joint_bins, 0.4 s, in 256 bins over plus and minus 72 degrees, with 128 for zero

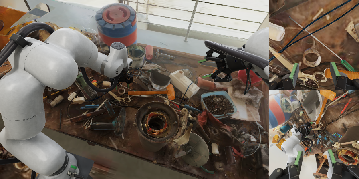R joints 23 -27 -17 -132 35 120 40, 469 -188 432, 20 63 -75, -64 -50 -58, 58. L joints -13 21 -1 -126 1 147 -42, 540 215 51, 0 0 -100, 50 -87 0, 71. Camera -84 -62 975, 55 17 -81, 29 -96 0

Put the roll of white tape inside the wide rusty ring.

128 128 128 128 128 128 128 163 128 132 128 127 128 133 128 197
